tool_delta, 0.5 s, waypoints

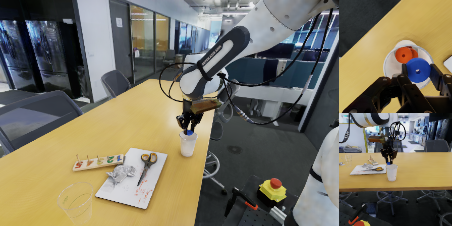R 106 404 670, 1 100 3, -86 3 -51, 37. Camera 547, 1 42 91, 100 -3 0

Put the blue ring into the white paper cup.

R489490504497502498463
